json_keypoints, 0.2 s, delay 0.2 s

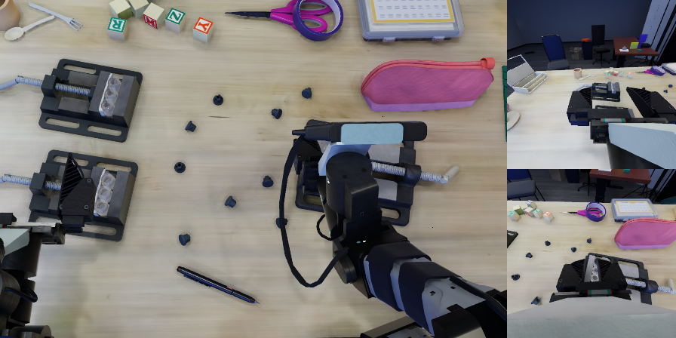R 348 -173 76, 88 4 -47, 5 -100 0, 32. L 261 244 182, 100 -1 -5, -1 -100 -5, 97. Camera 8 -2 859, 33 -7 -94, -1 -100 7
{"right": {"points": [242.3, -178.6, 132.6, 346.6, -147.3, 76.0, 349.3, -199.1, 76.1]}, "left": {"points": [141.1, 244.4, 187.4, 260.5, 185.5, 178.9, 261.5, 301.9, 184.9]}}

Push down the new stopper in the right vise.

{"right": {"points": [242.7, -178.6, 125.1, 343.8, -148.0, 62.5, 346.5, -200.0, 63.1]}}
